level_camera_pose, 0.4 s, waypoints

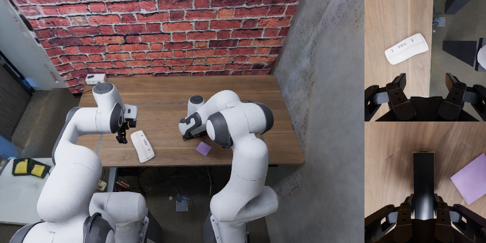R 62 1148 667, 0 100 -1, 28 -1 -96, 31. L -280 867 496, 0 100 0, 4 0 -100, 67. Camera 1188, -1 84 55, 100 1 0
R516787417500600499528499404031 L430717374500600500504500400067

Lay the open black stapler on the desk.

R516780417500600499528500404000 L435713382500600500504500400067
